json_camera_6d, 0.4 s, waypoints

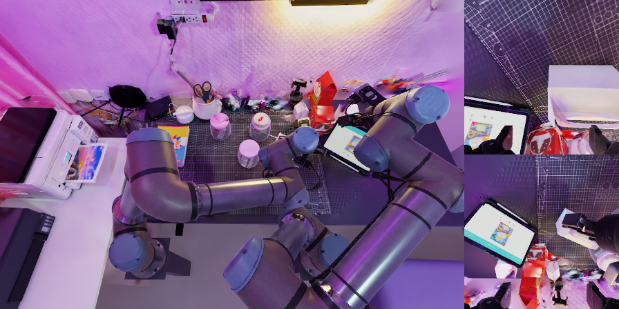R 405 -102 790, 4 -1 100, -100 -1 4, 87. L 318 -31 1016, 32 5 95, -86 -39 32, 87. Camera 1090, -2 -48 -88
{"right": {"position": [0.405, -0.102, 0.790], "rotation": [-0.012, 1.000, 0.008, -0.999, -0.012, 0.043], "gripper": 0.087}, "left": {"position": [0.318, -0.031, 1.016], "rotation": [-0.387, 0.919, 0.078, -0.865, -0.391, 0.315], "gripper": 0.087}}

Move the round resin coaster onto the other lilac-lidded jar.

{"right": {"position": [0.405, -0.102, 0.790], "rotation": [-0.012, 1.000, 0.008, -0.999, -0.012, 0.044], "gripper": 0.087}, "left": {"position": [0.203, -0.131, 1.060], "rotation": [-0.372, 0.825, 0.424, -0.666, -0.556, 0.497], "gripper": 0.087}}
